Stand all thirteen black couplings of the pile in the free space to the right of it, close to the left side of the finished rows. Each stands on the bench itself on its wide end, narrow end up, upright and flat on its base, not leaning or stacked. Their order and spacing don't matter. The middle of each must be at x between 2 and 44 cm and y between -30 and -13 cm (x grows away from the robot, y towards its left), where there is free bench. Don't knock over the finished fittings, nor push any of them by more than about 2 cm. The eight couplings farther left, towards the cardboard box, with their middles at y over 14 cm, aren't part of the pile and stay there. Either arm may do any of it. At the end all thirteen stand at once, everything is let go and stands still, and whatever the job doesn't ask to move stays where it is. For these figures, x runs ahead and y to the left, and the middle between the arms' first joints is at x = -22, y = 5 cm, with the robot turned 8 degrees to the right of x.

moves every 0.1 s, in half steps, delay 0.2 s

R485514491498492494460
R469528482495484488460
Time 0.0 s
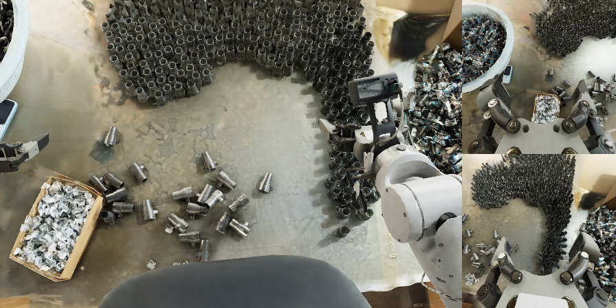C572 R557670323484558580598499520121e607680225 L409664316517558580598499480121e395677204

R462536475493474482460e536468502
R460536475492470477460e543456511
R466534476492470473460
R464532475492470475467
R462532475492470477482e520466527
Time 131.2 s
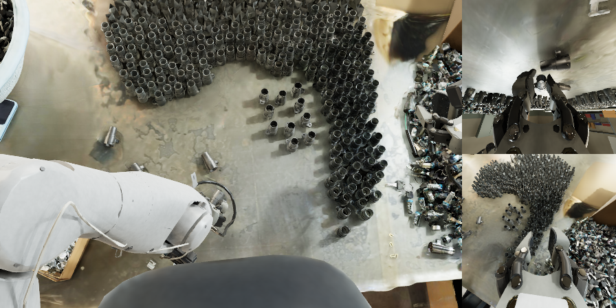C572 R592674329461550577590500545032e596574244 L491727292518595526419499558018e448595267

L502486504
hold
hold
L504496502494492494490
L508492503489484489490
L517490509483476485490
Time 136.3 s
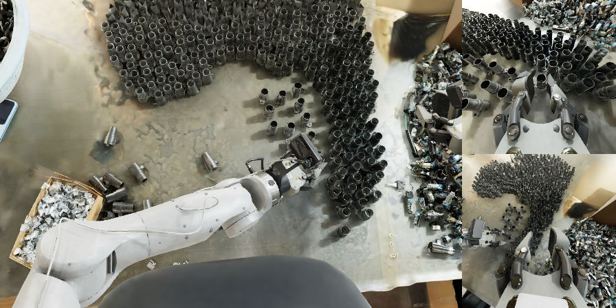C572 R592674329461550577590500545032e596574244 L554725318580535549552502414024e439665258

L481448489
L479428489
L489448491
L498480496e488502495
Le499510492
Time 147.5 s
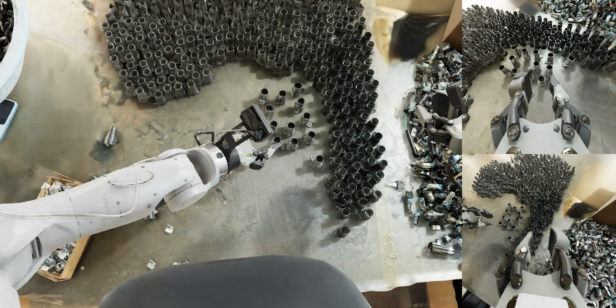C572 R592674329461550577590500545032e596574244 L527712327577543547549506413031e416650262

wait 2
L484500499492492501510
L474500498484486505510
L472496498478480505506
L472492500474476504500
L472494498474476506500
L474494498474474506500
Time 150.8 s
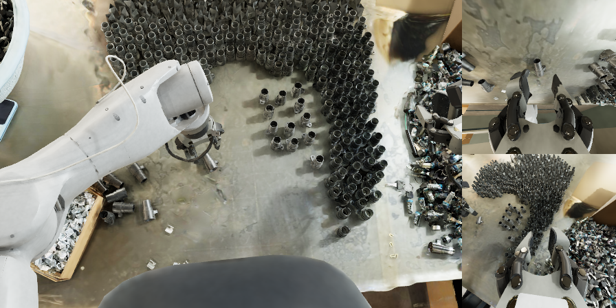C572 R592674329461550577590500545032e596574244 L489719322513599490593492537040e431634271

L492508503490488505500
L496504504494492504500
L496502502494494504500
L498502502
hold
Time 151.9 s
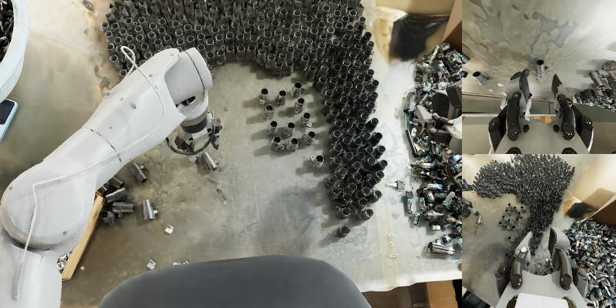C572 R592674329461550577590500545032e596574244 L488723322514596477588499548040e443634272

L498536498
L500526498
L500516500
L500508498
L500504500500500500460
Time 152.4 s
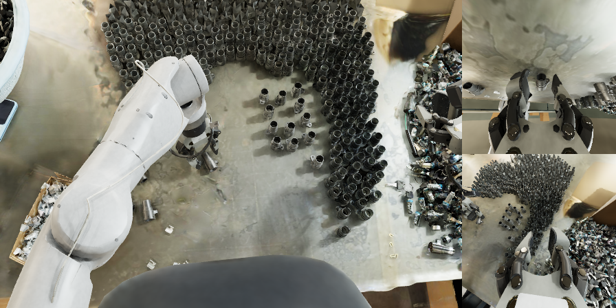C572 R592674329461550577590500545032e596574244 L488732322516595474587499550040e452642269

L500500500500500500460
L500500500500500500474
L500500500500500500482
L500500500500500500482
L500500500500500500482
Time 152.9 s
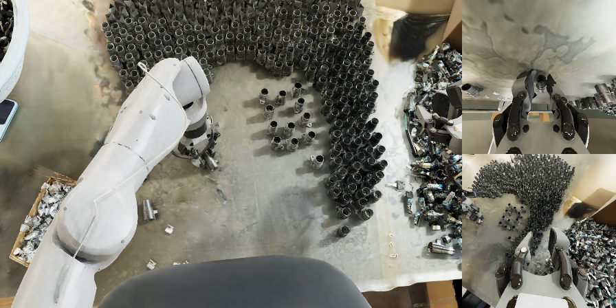C572 R592674329461550577590500545032e596574244 L488732322515595474587500550019e453643269

L500486500
L500470500
L500444504
L502428504
L502450504
L500480504e492476505
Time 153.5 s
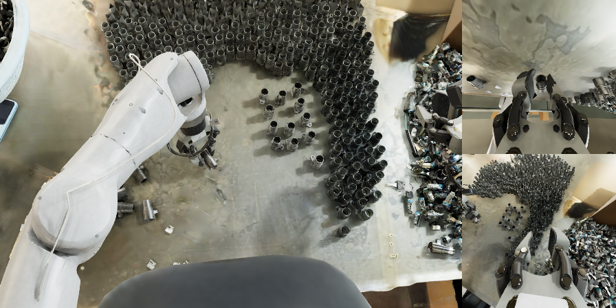C572 R592674329461550577590500545032e596574244 L488725321515595473587500550019e447638271

Le502488502
L494500504
hold
hold
hold
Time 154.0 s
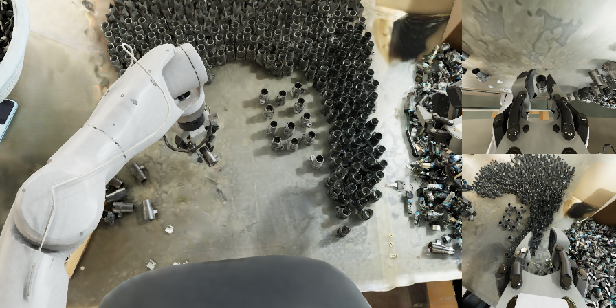C572 R592674329461550577590500545032e596574244 L488721322515595474587500550019e444633272

hold
hold
hold
L506496500510504501490
L510492501520508501490
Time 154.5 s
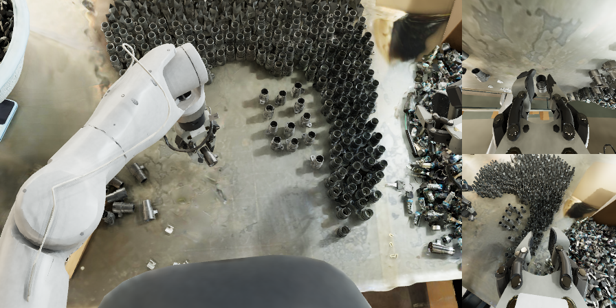C572 R592674329461550577590500545032e596574244 L488721322516595474587500550019e444633272

L526484496528514502490
L536484494534516502490
L545486491534518502490
L539490491534518504490
L543492491534516504490
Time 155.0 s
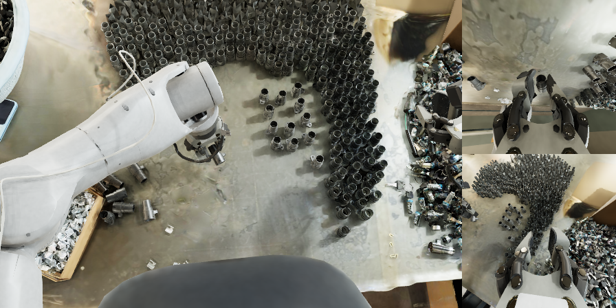C572 R592674329461550577590500545032e596574244 L493719323511599496591491540019e435627272

L547492491534516504490
L547494491534518504490
L549496489534518502490
L549500487532518502490
L549502485532516504490e526502502
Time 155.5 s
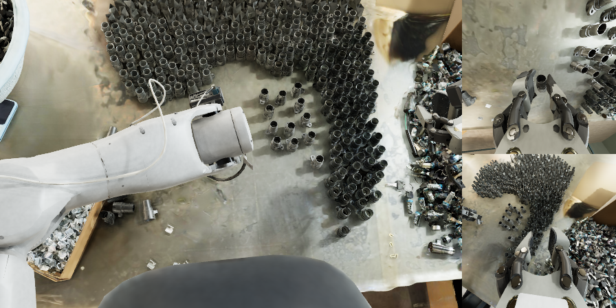C572 R592674329461550577590500545032e596574244 L504717323508596528596485523019e434625272

L549502487534516504490e534496502
L547502489536518506490
L545502491534518504490
L547506487532518504490
L545506489534516504490e548508497
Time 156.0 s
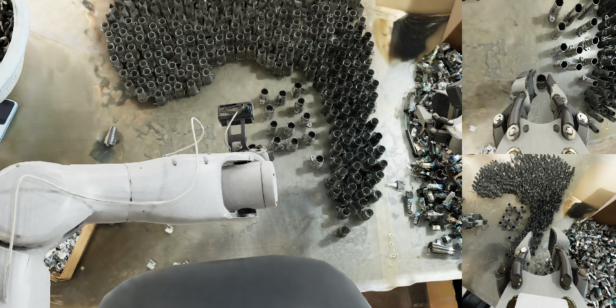C572 R592674329461550577590500545032e596574244 L516716322511582556599484504019e440628272

L547506487534516504490e556504498
L545502491536518506490
L545502493536516506490
L545506491534516506490
L545506489534516504490e557522486
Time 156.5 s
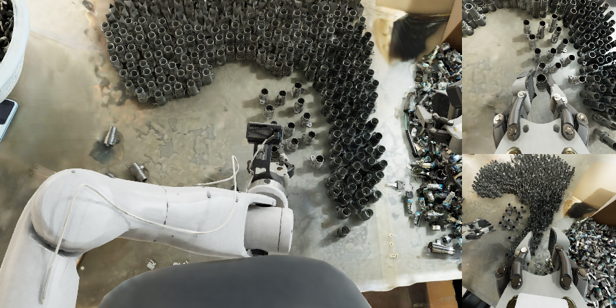C572 R592674329461550577590500545032e596574244 L528716321518561577598490485019e451632271

L545510491534516504490e557526480
L545514493536516506490
L536528494530514506490
L529538492522512503490
L516534495512506503490
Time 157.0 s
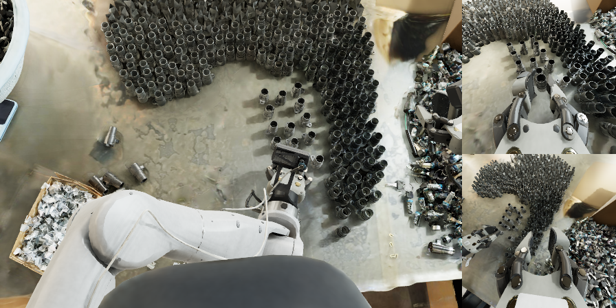C572 R592674329461550577590500545032e596574244 L539717320528535589595501470019e463640267

L510528495
L506516496
L502512498e494520494
L500508500500500500514e490516497
L496506500498498498514
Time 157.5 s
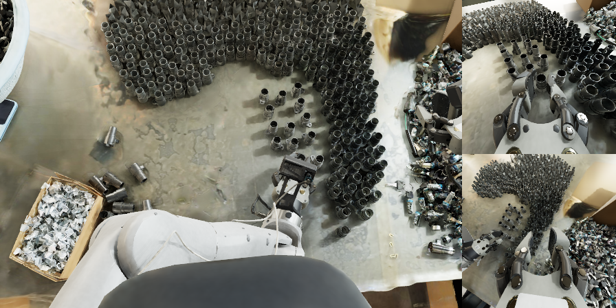C572 R592674329461550577590500545032e596574244 L543723319531528591594505466019e468647263

L495488492498498500511
L493472485
L493434482
L492406477
L497432488
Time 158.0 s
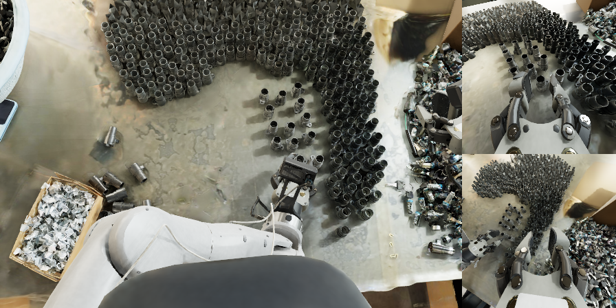C572 R592674329461550577590500545032e596574244 L542719317530529591594505467031e466647264

L502476496
hold
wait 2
L490478499
L480456497
L460444493
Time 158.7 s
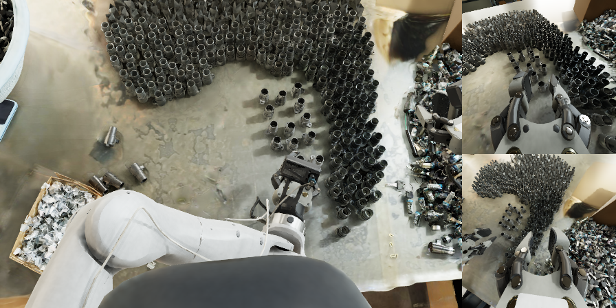C572 R592674329461550577590500545032e596574244 L541709314531529591594505467031e460640268

L447444488e454444521
L437456488502500500540e453446517
L437464488502502500540
L435476486500502500540
L435474488500500500538
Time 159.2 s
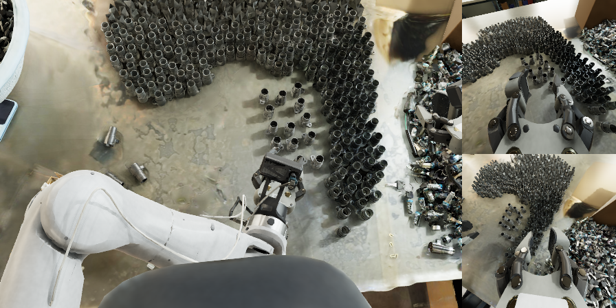C572 R592674329461550577590500545032e596574244 L530697312531529591594505467053e451630272

L431478485500500500526e466448504
L437478488500500500512e478440501
L435478488
L431480487
L435484488e474452494
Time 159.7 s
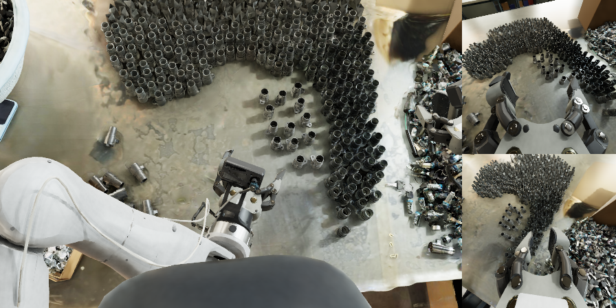C572 R592674329461550577590500545032e596574244 L514691308531528591594504466099e440619273

L437484488e482448493
L441484488
L445488488
L458492491
L466492494e494472494
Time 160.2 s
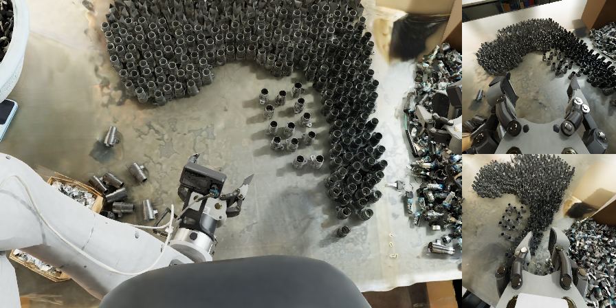C572 R592674329461550577590500545032e596574244 L498687305531528591594504466099e432610271

L472492494e500472494
L478492495
L482494495
L482494497
L484496499
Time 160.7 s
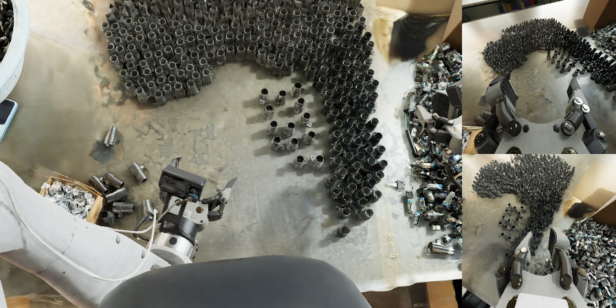C572 R592674329461550577590500545032e596574244 L491685303531529591594504466099e429604270

L490498499
L490498497
L490496497
L488496499
L492498499
